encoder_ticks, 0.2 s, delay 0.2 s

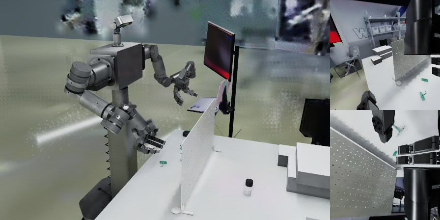R joints 155 -89 -40 68 -146 -25 -42, 264 -19 124, 90 9 -42, -4 -96 -29, 41, tips -108 -47 145, -120 -89 145, -98 -108 146, -51 -80 42, -35 -101 42. L joints -92 -60 -142 82 -97 -146 -18, 338 444 340, 92 0 -39, 14 -94 32, 168, tips -105 4 160, -204 187 112, -182 211 113, -47 84 41, -29 104 40. Camera 898 -1679 1015, -32 88 -34, 94 34 0
3809,1037,1590,2827,391,1768,1570,41,-108,-47,145,-120,-89,145,-98,-108,146,-51,-80,42,-35,-101,42,1001,1371,428,2977,942,391,1847,168,-105,4,160,-204,187,112,-182,211,113,-47,84,41,-29,104,40

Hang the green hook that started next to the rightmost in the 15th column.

3794,983,1557,2760,392,1746,1623,40,-108,-48,145,-120,-89,145,-98,-108,146,-51,-80,42,-35,-101,41,1001,1371,428,2977,942,391,1847,168,-105,4,160,-204,187,112,-182,211,113,-47,84,40,-29,104,39
